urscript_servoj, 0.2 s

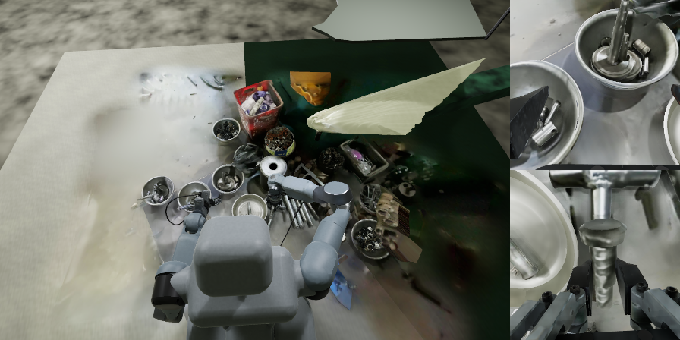R joints 7 60 -80 73 163 -22 56, 441 -154 114, -13 4 -99, -34 -94 0, 21. L joints 71 -73 -23 -101 -15 36 0, 533 200 207, 79 -15 -60, -18 -98 1, 101. Camera -80 -45 1510, 50 -1 -87, -6 -100 -2
servoj([0.1235, 1.0417, -1.3994, 1.2688, 2.8429, -0.3868, 0.9735]) # right
rq_move(202) # right
servoj([1.2434, -1.2796, -0.4058, -1.7596, -0.2608, 0.6307, 0.0040]) # left
rq_move(0) # left

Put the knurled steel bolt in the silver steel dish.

servoj([0.0745, 1.1059, -1.3211, 1.2023, 2.8356, -0.3711, 1.0246]) # right
rq_move(255) # right
